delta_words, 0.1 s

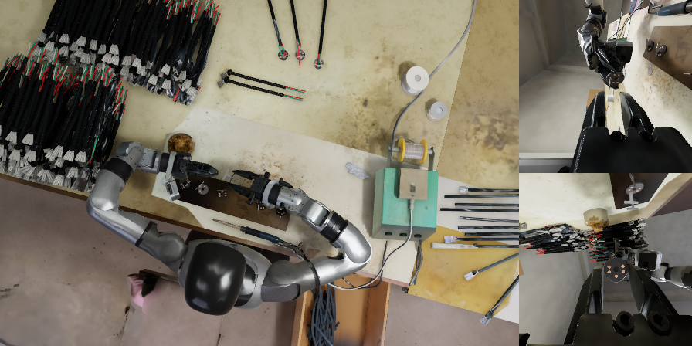R -70 1329 125, -88 32 36, -42 -14 -90, 28. L -119 1319 140, 98 7 -18, -9 99 -11, 17. Camera 1452, 0 99 10, 100 0 0

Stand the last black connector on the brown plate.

R right 0 tipaway 0 close 28 L right 8 near 1 tipleft 1 open 1
